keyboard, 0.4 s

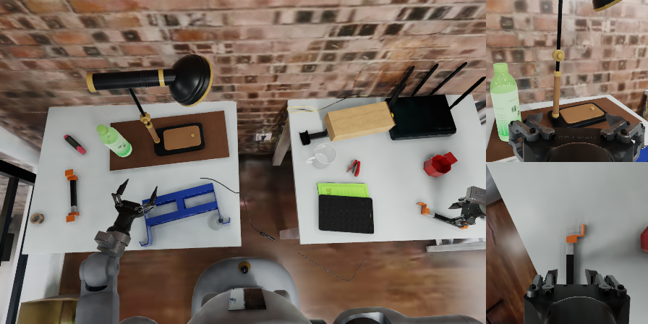R 739 1069 149, 0 100 0, 37 0 93, 46. L -340 979 246, 23 23 94, 97 1 -24, 102. Camera 1148, 0 95 31, 100 0 0

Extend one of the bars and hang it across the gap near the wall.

R> a1 f33 w1 x1
